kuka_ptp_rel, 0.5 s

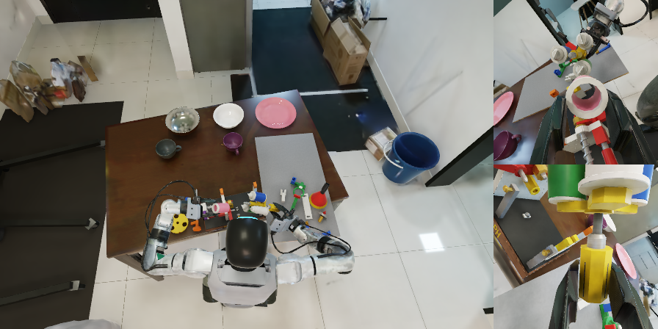R joints -36 -85 79 -15 12 -25 -22, 275 -100 139, 69 70 -17, 58 -40 71, 27. L joints -4 55 4 -12 -39 -17 -74, 218 115 237, 13 -97 -23, -87 0 -49, 35. Camera -181 -16 1235, 51 3 -86, 7 -100 0

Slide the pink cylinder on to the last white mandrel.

R: GRIP(15.8)
L: PTP_REL {A1 -28.36, A2 -10.53, A3 -14.66, A4 11.49, A5 0.98, A6 -6.76, A7 -11.32}
L: GRIP(24.5)
